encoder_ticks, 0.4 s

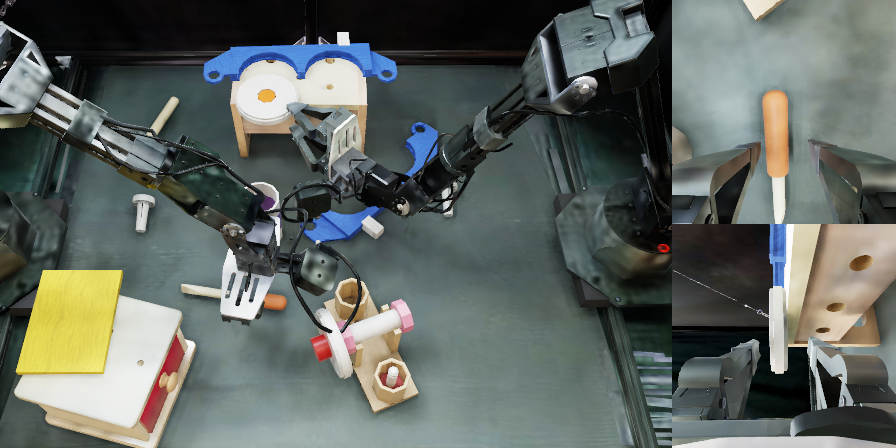R joints -4 27 34 -137 68 71, 163 24 131, 67 74 -2, 0 -2 -100, 39. L joints -12 20 16 1 54 -2, -77 85 26, 1 0 -100, -98 19 -1, 41. Camera -500 -11 857, 55 -3 -84, -2 -100 2
2006,2357,2440,492,2820,2859,39,1913,2277,2233,2061,2659,2024,41

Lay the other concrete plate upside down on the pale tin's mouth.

1992,2363,2413,482,2807,2858,40,1917,2291,2233,2059,2641,2022,42
